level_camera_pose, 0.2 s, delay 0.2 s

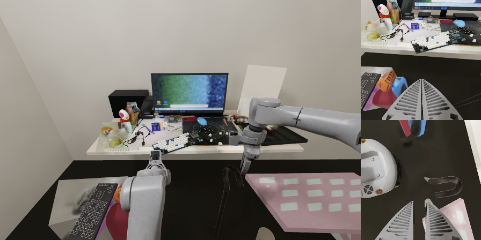R 305 567 498, 0 100 0, 28 0 96, 30. L -100 559 476, -7 69 72, 100 0 10, 0. Base. Camera 668, 0 50 87, 100 1 0
R576642375500600500528500596030 L475640369493569572600500510000 B500500500

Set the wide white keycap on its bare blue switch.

B520502500
